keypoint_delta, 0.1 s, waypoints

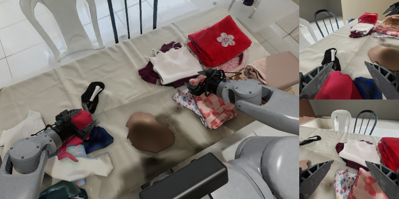R 191 653 378, -52 58 63, 76 -2 65, 82. L -266 694 215, 44 55 71, 84 2 -55, 83. Camera 824, 0 92 39, 100 0 0

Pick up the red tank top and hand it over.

L480497524496540437528531475
